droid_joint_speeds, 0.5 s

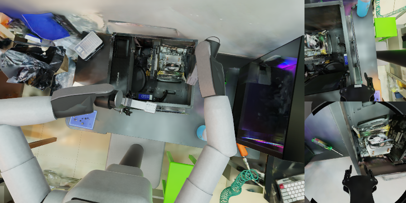R joints 86 22 -93 -33 -47 -58 40, 664 -249 170, 34 0 -94, 16 99 5, 49. L joints -98 31 107 -106 -54 58 -39, 360 23 172, -1 -18 -98, -100 5 0, 70. Camera 338 -84 1028, 6 1 -100, 16 -99 0

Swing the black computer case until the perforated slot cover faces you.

[0.03, 0.00, -0.11, 0.02, 0.04, 0.01, -0.06, 0.31, -0.10, -0.01, 0.13, 0.01, -0.11, -0.08, 0.04, 0.10]
